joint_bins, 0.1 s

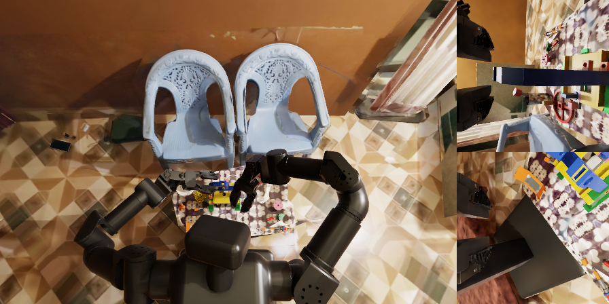R joints -116 -35 132 -110 137 8 -62, 273 -58 334, -51 24 -83, -55 -83 10, 27. L joints -29 56 -47 -109 -144 -15 45, 397 50 288, 7 -89 -45, 100 8 -1, 37. Camera 35 -27 1405, 43 2 -90, 2 -100 -1

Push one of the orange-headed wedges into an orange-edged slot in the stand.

128 128 128 128 128 128 128 86 149 137 133 124 142 145 112 116
